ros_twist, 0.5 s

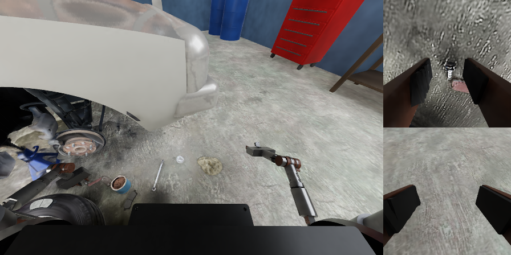R 657 -451 187, 72 2 -69, 1 -100 -2, 72. L 461 782 26, 9 10 -99, 70 -71 -1, 40. Base. Head 0 48. Camera 153 0 969, 67 0 -74, 0 -100 1

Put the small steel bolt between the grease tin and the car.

right_twist: {linear: {x: 0.000, y: 0.000, z: 0.000}, angular: {x: 0.00, y: 0.00, z: 0.00}}
right_gripper: {position: 0.072}
left_twist: {linear: {x: 0.001, y: 0.001, z: -0.009}, angular: {x: 0.00, y: 0.00, z: 0.00}}
left_gripper: {position: 0.038}
cmd_vel: {linear: {x: 0.000, y: 0.000}, angular: {z: 0.000}}
head: {pan: 0.00, tilt: 0.00}
